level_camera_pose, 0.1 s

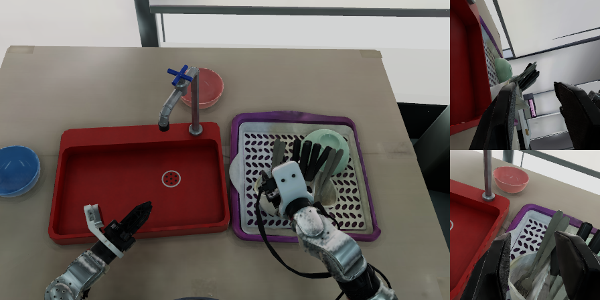R 136 678 374, -29 33 90, 91 -20 37, 37. L -121 746 318, 63 -11 77, 9 -97 -21, 35. Camera 885, 5 85 53, 100 -6 0
R534670343471533590591480537037 L470687330563489577509403479035

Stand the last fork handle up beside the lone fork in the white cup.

R534668342469528591589475538038 L470687330563489577509403479036
